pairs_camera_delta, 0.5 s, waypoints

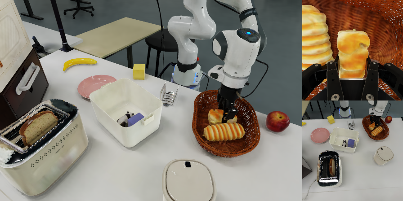R 290 64 834, 0 76 64, -6 -64 76, 50. Camera 626, 0 -76 -65

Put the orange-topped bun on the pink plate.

position x=+1 y=-45 z=-38 rotation rx=+0.2 ry=+0.2 rz=+0.1 grip=-1
